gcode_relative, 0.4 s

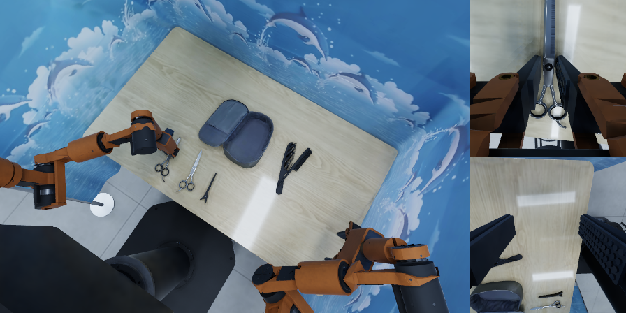R 367 -399 206, -4 0 -100, -100 -1 4, 65. L 367 180 17, 0 0 -100, 13 -99 0, 16. Camera 260 -154 996, 22 13 -97, 54 -84 0

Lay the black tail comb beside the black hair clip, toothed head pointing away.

T1 G91 G1 X61.2 Y48.2 Z-30.8 A-1.2 B-0.5 C23.1 S49.5
T2 G91 G1 X0.0 Y0.0 Z0.0 A0.0 B0.0 C0.0 S28.6
